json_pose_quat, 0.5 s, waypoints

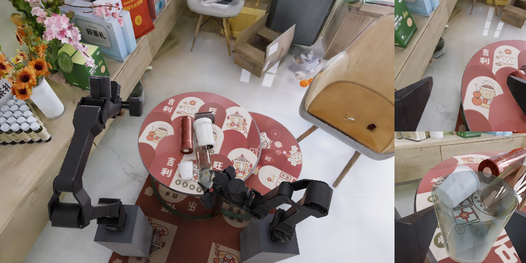R 177 -21 59, 58 74 -34, 79 -61 0, 61. L 358 306 288, 77 -2 -63, -2 -100 1, 86. Camera -198 15 938, 57 1 -82, 6 -100 3
{"right": {"position": [0.177, -0.021, 0.059], "rotation": [0.254, -0.734, -0.361, -0.517], "gripper": 0.061}, "left": {"position": [0.358, 0.306, 0.288], "rotation": [0.010, 0.903, -0.004, 0.429], "gripper": 0.086}}

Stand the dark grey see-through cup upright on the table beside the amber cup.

{"right": {"rotation": [0.255, -0.735, -0.360, -0.516], "gripper": 0.085}, "left": {"position": [0.358, 0.306, 0.287]}}
